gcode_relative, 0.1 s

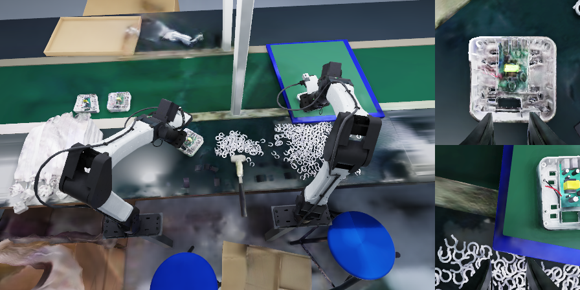R 418 -383 127, 41 8 -91, 21 -98 1, 27. L 314 130 93, 32 -26 -91, -59 -81 2, 27. Camera -162 0 928, 46 -2 -89, -6 -100 -1

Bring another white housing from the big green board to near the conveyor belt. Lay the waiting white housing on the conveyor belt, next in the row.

T1 G91 G1 X10.9 Y-8.5 Z-5.8 A-0.1 B0.0 C-0.4 S28.0
T2 G91 G1 X-10.1 Y-7.9 Z-0.9 A0.0 B0.0 C-1.0 S27.9
